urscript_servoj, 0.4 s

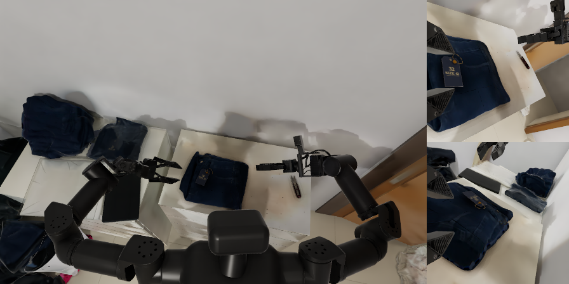R joints -49 -63 48 -93 -99 58 28, 445 -150 140, 12 87 -47, 44 -47 -76, 45. L joints -64 80 -83 -94 35 -38 -55, 394 220 162, 6 -85 -52, -87 21 -45, 47. Camera -47 45 1243, 49 2 -87, 3 -100 0
servoj([-0.8535, -1.1076, 0.8318, -1.6313, -1.7248, 1.0199, 0.4842]) # right
rq_move(143) # right
servoj([-1.1253, 1.3968, -1.4443, -1.6354, 0.6160, -0.6560, -0.9610]) # left
rq_move(140) # left

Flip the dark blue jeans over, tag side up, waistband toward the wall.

servoj([-0.7688, -1.1843, 0.8243, -1.7179, -1.6219, 0.8657, 0.6054]) # right
rq_move(141) # right
servoj([-1.0234, 1.4623, -1.5051, -1.3630, 0.9630, -0.7184, -1.0415]) # left
rq_move(139) # left
